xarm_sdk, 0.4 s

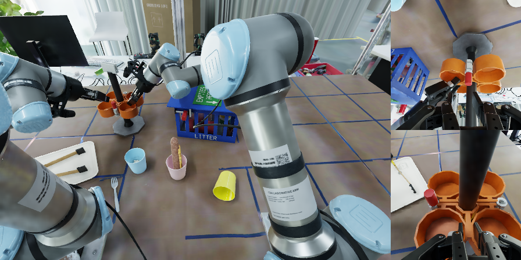R 599 234 150, 11 66 -75, 99 -17 1, 22. L 496 297 239, 61 -36 -71, 42 90 -10, 32. Camera -144 -25 651, 73 -3 -68, -6 -100 -2
right.set_servo_cartesian([599.1, 233.8, 149.8, 179.5, -41.7, 80.7])
right.set_gripper_position(224)
left.set_servo_cartesian([496.4, 297.0, 239.1, -171.7, 44.3, 160.9])
left.set_gripper_position(328)

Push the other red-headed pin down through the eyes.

right.set_servo_cartesian([598.9, 233.8, 149.9, 179.6, -41.7, 80.7])
right.set_gripper_position(2)
left.set_servo_cartesian([493.9, 295.6, 240.2, -170.8, 42.9, 162.1])
left.set_gripper_position(327)
